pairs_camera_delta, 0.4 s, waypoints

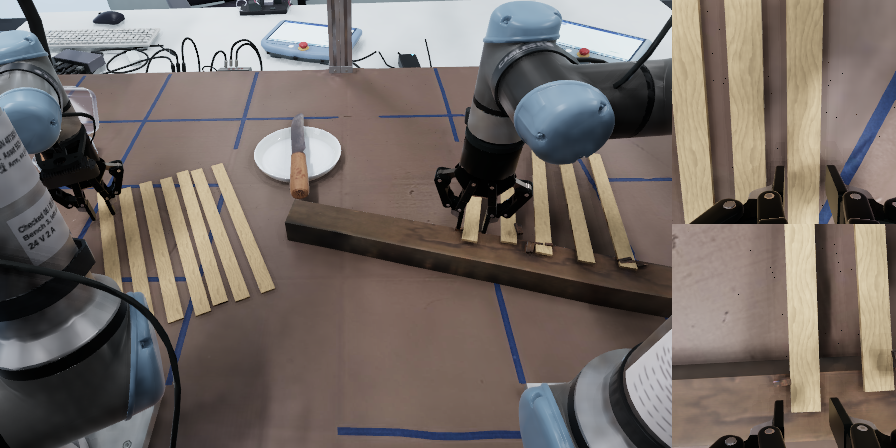R 214 -3 718, 3 70 71, 95 19 -23, 35. L -435 -25 851, 3 70 71, -92 31 -26, 30. Camera 601, -3 -70 -71

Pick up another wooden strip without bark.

R: position x=+0 y=-1 z=+1 rotation rx=-0.1 ry=-0.1 rz=+0.2 grip=+1 | L: position x=-3 y=-21 z=-19 rotation rx=+0.4 ry=+0.2 rz=+0.4 grip=+1
